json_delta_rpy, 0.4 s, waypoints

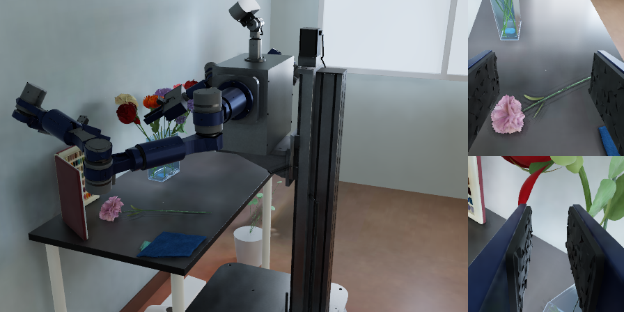R 536 -116 289, 82 24 -52, 42 -88 25, 19. L 456 311 345, -9 -88 -46, -100 9 1, 51. Base. Camera -492 1564 844, 35 -87 -34, -93 -37 0

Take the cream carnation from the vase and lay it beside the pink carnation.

{"right": {"position": {"x": 6.6, "y": -16.0, "z": 14.9}, "rotation": {"roll": 0.6, "pitch": -4.0, "yaw": -0.3}}, "left": {"position": {"x": 0.2, "y": -0.2, "z": -0.1}, "grip": 0.60}}
